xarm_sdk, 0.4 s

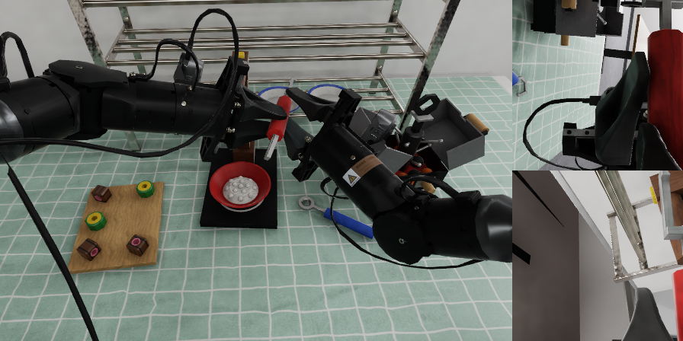R 374 -28 262, 82 55 15, -7 36 -93, 36. L 338 0 268, 25 -90 -35, 8 -35 93, 19. Camera 0 29 528, 69 -2 -72, -3 -100 -1
right.set_servo_cartesian([373.7, -28.0, 262.4, -80.7, 19.6, -52.9])
right.set_gripper_position(309)
left.set_servo_cartesian([337.9, -0.2, 268.3, 110.8, -1.1, 15.3])
left.set_gripper_position(166)

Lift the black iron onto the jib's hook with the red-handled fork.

right.set_servo_cartesian([382.0, -22.9, 257.0, -81.6, 19.1, -53.2])
right.set_gripper_position(315)
left.set_servo_cartesian([337.8, -0.2, 268.3, 110.7, -1.0, 15.2])
left.set_gripper_position(0)
